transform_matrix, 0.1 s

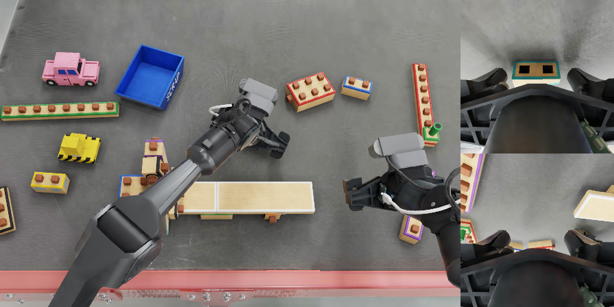R 301 -300 132, 56 9 -82, -15 99 0, 77. L 472 -103 20, 44 -24 -86, 48 88 0, 85. Camera -6 -4 840, 46 -5 -88, -4 -100 3
right matrix: -0.812 -0.149 0.564 0.301 -0.120 0.989 0.088 -0.300 -0.571 0.004 -0.821 0.132; gripper: 0.077
left matrix: -0.755 0.482 0.444 0.472 0.416 0.876 -0.243 -0.103 -0.506 0.001 -0.862 0.020; gripper: 0.085

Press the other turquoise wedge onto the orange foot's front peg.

right matrix: -0.813 -0.150 0.563 0.301 -0.121 0.989 0.089 -0.300 -0.570 0.004 -0.822 0.132; gripper: 0.078
left matrix: -0.739 0.489 0.463 0.474 0.419 0.872 -0.252 -0.104 -0.528 0.007 -0.849 0.031; gripper: 0.086
